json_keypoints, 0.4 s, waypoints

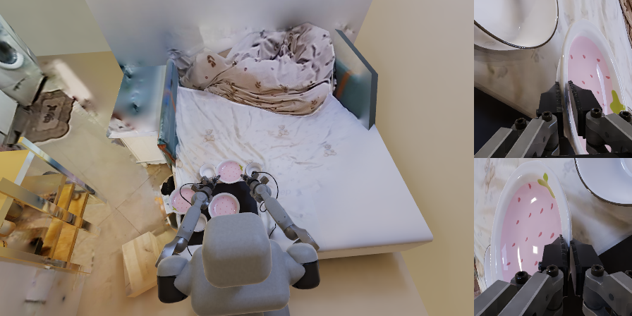R 647 -69 80, 70 36 -62, -36 -58 -74, 8. L 657 84 73, 75 -39 -54, 30 -52 80, 8. Camera -83 -5 1455, 54 -3 -84, -9 -100 -2
{"right": {"points": [563.6, -112.2, 154.0, 652.2, -61.0, 89.8, 642.4, -76.9, 69.5]}, "left": {"points": [568.0, 131.5, 137.6, 661.7, 76.9, 84.5, 653.2, 91.7, 61.8]}}

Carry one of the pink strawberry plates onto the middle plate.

{"right": {"points": [442.2, -102.7, 170.6, 521.8, -37.0, 108.4, 517.6, -49.4, 93.2]}, "left": {"points": [401.9, 137.0, 154.9, 504.6, 103.1, 101.9, 497.4, 112.4, 85.7]}}
